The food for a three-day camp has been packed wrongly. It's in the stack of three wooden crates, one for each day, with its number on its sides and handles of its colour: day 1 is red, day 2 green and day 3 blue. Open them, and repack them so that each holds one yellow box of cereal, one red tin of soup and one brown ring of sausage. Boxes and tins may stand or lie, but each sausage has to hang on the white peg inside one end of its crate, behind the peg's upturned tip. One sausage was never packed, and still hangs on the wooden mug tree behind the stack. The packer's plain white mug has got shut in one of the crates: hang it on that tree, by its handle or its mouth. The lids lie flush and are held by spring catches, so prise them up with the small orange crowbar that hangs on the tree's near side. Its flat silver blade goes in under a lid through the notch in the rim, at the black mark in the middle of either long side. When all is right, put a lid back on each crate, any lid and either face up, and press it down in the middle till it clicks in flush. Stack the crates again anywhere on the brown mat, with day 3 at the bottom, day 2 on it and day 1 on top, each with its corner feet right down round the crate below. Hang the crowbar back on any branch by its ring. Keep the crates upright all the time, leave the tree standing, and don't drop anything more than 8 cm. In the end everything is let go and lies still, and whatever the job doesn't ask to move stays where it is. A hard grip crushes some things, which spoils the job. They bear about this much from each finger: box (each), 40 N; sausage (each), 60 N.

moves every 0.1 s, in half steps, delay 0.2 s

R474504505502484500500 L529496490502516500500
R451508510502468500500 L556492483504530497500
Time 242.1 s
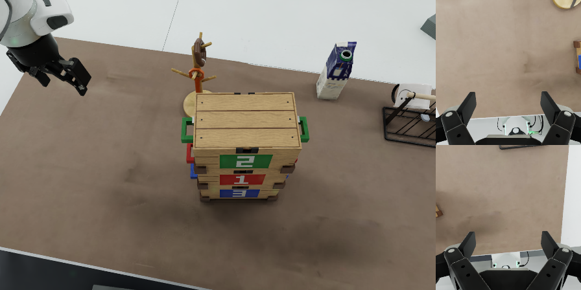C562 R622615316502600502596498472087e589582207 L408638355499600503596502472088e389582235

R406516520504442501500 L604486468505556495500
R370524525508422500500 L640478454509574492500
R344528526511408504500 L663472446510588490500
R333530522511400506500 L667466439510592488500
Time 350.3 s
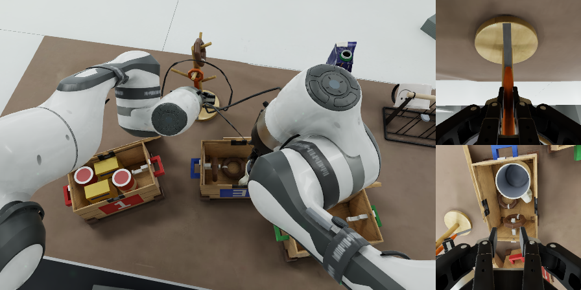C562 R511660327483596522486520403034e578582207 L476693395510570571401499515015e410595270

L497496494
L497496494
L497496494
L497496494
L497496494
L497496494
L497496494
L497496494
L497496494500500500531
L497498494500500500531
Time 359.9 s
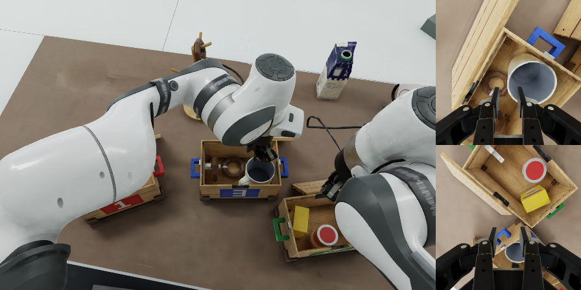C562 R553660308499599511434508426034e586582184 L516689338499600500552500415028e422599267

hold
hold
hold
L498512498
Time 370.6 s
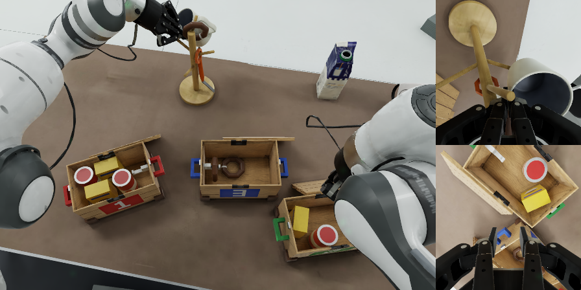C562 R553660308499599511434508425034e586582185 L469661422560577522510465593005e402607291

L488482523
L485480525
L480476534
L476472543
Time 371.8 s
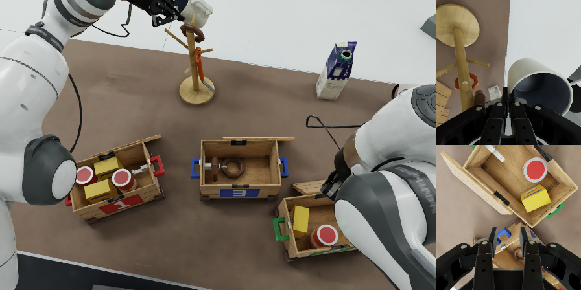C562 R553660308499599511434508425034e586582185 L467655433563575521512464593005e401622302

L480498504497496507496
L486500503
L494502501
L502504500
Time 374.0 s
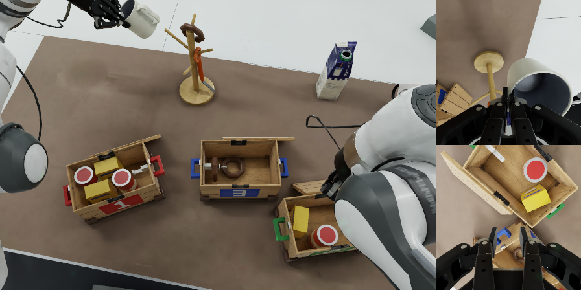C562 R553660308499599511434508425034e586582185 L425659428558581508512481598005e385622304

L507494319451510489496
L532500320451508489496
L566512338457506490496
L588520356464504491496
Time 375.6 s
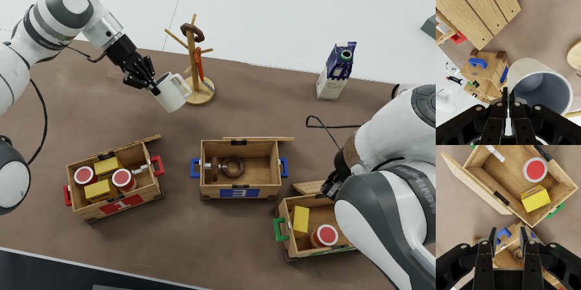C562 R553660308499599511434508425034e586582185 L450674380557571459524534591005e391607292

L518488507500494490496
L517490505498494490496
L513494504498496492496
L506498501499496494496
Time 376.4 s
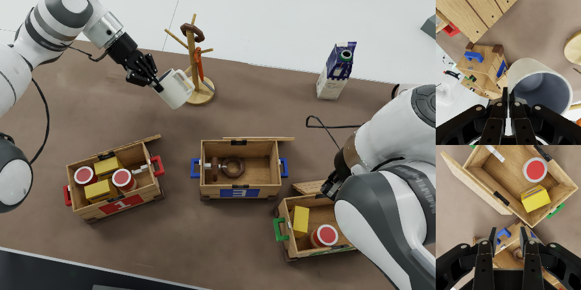C562 R553660308499599511434508425034e586582185 L452673382562568460523533592005e391608293

L501502496
L499500496
L499498496
L497498496
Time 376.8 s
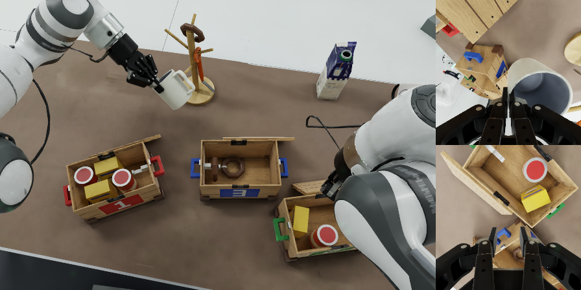C562 R553660308499599511434508425034e586582185 L453674382562568460522533592005e391608293

L497498496
L499500504
L500504512500502500496
L502510520
L503514528
L507520537
L511524545
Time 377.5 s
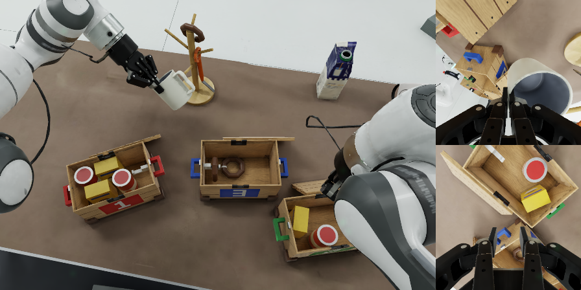C562 R553660308499599511434508425034e586582185 L452674382562568460522533592005e391608294

L512526549
L514526550
L514524550
L514522548
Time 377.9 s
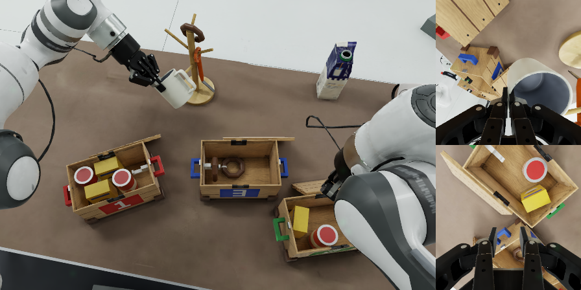C562 R553660308499599511434508425034e586582185 L453677386562568461523533592005e392612297

L513520544
L512520540
L510518533498500498496
L509518525501500494496
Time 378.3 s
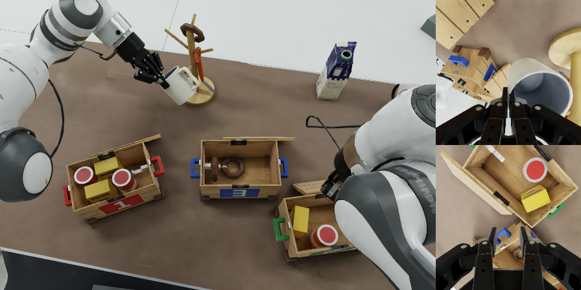C562 R553660308499599511434508425034e586582185 L455681391562568461523531592005e393618301

L507516517502498489496
L509514515506498487496
L507516513507498484496
L505518507507498484496
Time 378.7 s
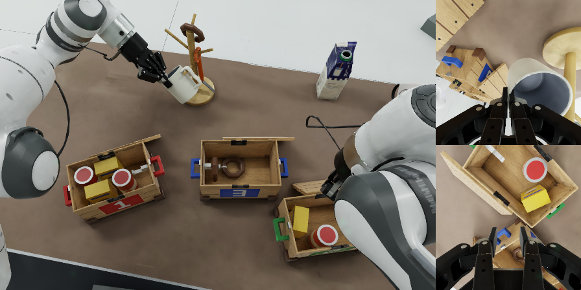C562 R553660308499599511434508425034e586582185 L457683394564567462523530593005e393621303

L502510502504498489496
L502502498502498491496
L499494494
L499490494
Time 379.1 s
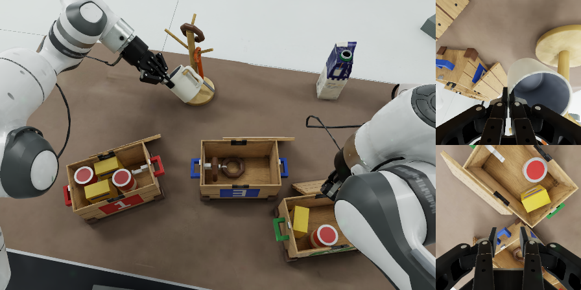C562 R553660308499599511434508425034e586582185 L458687396568565466524525594005e393621304

L498490492
L499490494
L499494494
L497498496
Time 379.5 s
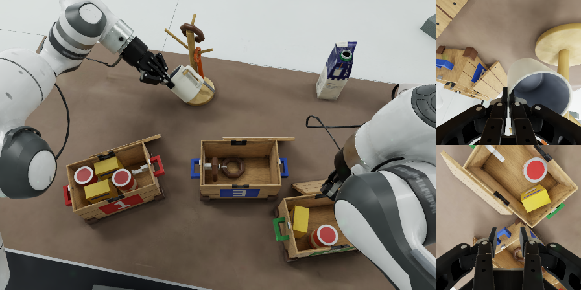C562 R553660308499599511434508425034e586582185 L458686396569564466524524594005e392620303

hold
hold
hold
hold
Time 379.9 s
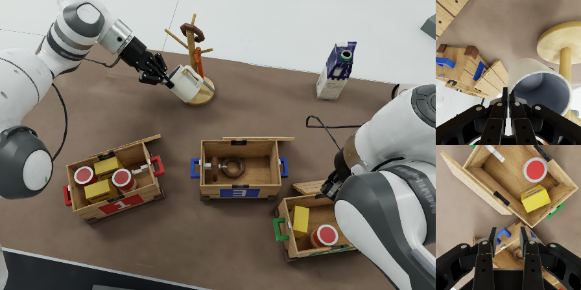C562 R553660308499599511434508425034e586582185 L458686395570563466524524594005e391620303

hold
L500500502500502502526
L500500502500502502526
L498500502500502502526
L498502502500502502515
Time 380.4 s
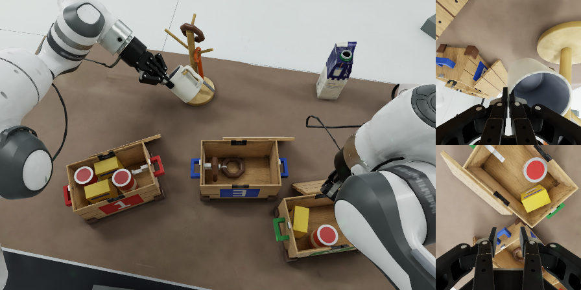C562 R553660308499599511434508425034e586582185 L458686395570563466524524594010e391619303

hold
L498502502
L498502502
L498504502
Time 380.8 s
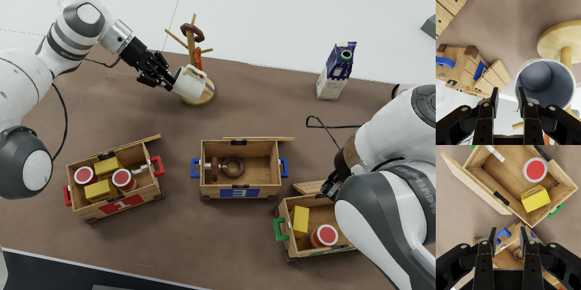C562 R553660308499599511434508425034e586582185 L458685395570563466524524594031e391619302

L498504500
L498506500
L498508500
L498508500
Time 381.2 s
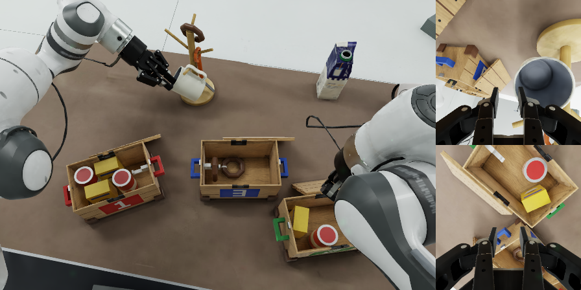C562 R553660308499599511434508425034e586582185 L458685395570563466524524594031e391619303

L498506502
L500504502
hold
hold
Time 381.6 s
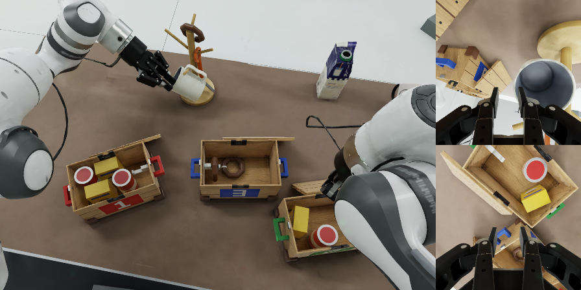C562 R553660308499599511434508425034e586582185 L458686395569563466525524594031e391620303

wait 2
L489492504
L481484508
L472476514
L469470516
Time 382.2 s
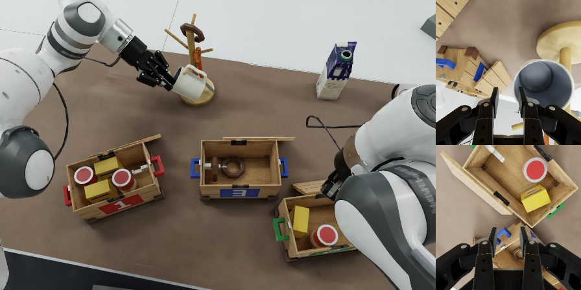C562 R553660308499599511434508425034e586582185 L457685396569564466525524594031e391621303

L452456526
L439444532
L440426528518504511500
L451412520539510523500
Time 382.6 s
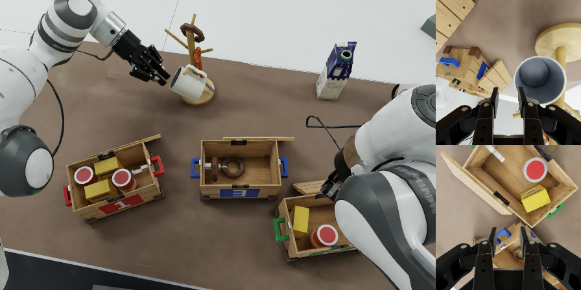C562 R553660308499599511434508425034e586582185 L452680397568564465525524594031e390621304

L482404500566524536500
L510396480585538547500
L528402464594550553500
L531414449594558553500
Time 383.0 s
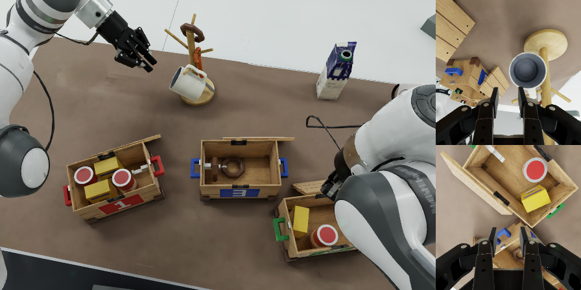C562 R553660308499599511434508425034e586582185 L445670403558578475530508595031e390617301

L527434448592566551500
L521454453587572550500
L519472462583578549500
L524482469579582550500
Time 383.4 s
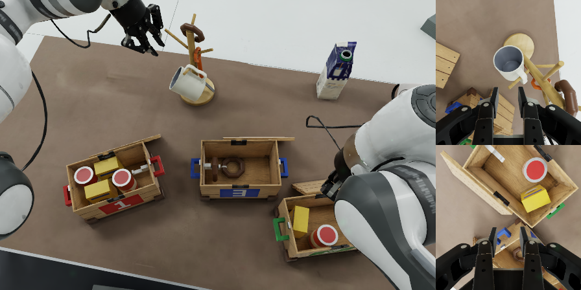C562 R553660308499599511434508425034e586582185 L453654402529595507558476578031e398600283

L532488475575586549500
L539492478575588549500
L544494483572592547500
L544496485570592547500
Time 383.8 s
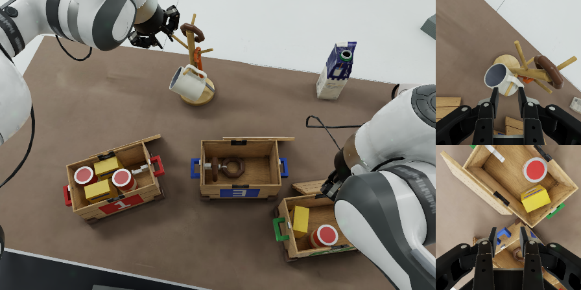C562 R553660308499599511434508425034e586582185 L459648403514591540589471535031e399591269

L542510494561582541500
L537522503552570537500
L526534509533548524500
L518542517519528515500
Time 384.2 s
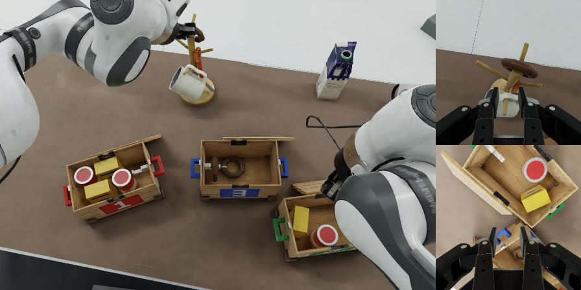C562 R553660308499599511434508425034e586582185 L467647406518576563598489486031e399589264

L505534515509514506500
L500522510507508503500
L497508505504506501500
L496500501504504501500
